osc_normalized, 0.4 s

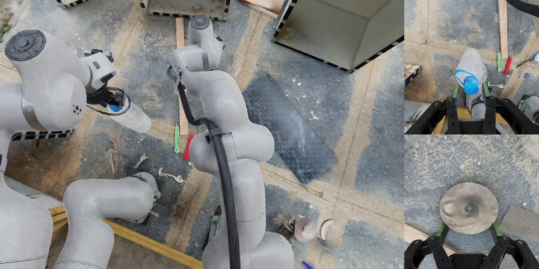R 638 184 5, 0 -1 -100, -44 -90 1, 83. L 268 346 330, 0 0 -100, 27 -96 0, 44. Camera 191 -10 999, 14 7 -99, 38 -93 -1

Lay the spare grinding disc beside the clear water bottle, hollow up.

[-0.007, 0.004, 0.000, 0.007, 0.004, -0.012, -1.00, -0.001, -0.004, 0.000, 0.006, 0.005, -0.001, 0.90]
